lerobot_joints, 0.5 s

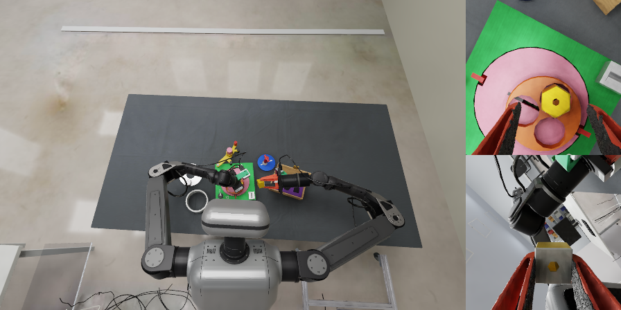R joints 29 113 -46 61 -26 54, 306 -116 321, -5 98 -20, -64 -19 -74, 29. L joints -24 164 -57 33 78 -47, 359 -12 118, 18 -32 -93, -86 -51 1, 60. Camera 78 5 1225, 37 1 -93, 3 -100 0
{"right_j1.pos": 29.4, "right_j2.pos": 112.5, "right_j3.pos": -46.2, "right_j4.pos": 61.0, "right_j5.pos": -26.4, "right_j6.pos": 54.4, "right_grip.pos": 30, "left_j1.pos": -24.0, "left_j2.pos": 163.9, "left_j3.pos": -57.5, "left_j4.pos": 33.4, "left_j5.pos": 78.4, "left_j6.pos": -47.1, "left_grip.pos": 61}

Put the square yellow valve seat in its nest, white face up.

{"right_j1.pos": 29.4, "right_j2.pos": 112.5, "right_j3.pos": -46.2, "right_j4.pos": 61.0, "right_j5.pos": -26.4, "right_j6.pos": 54.4, "right_grip.pos": 23, "left_j1.pos": -23.4, "left_j2.pos": 165.2, "left_j3.pos": -58.2, "left_j4.pos": 33.1, "left_j5.pos": 80.5, "left_j6.pos": -46.0, "left_grip.pos": 62}
